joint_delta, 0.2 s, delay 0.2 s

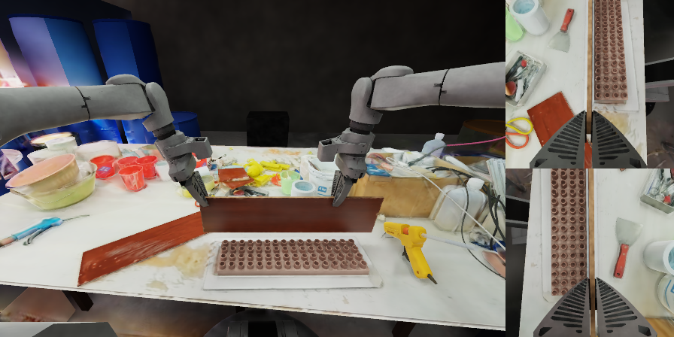R joints 23 -53 -110 -95 22 -38 75, 301 -244 190, 3 9 -100, 100 -1 3, 9. L joints -11 56 95 -94 -25 35 -74, 303 180 196, 3 -31 -95, -100 1 -3, 9. Base. Camera -239 23 592, 89 0 -46, -1 -100 -1

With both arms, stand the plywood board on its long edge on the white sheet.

R486522500528500506494491 L515496502521500478512491 B500500500
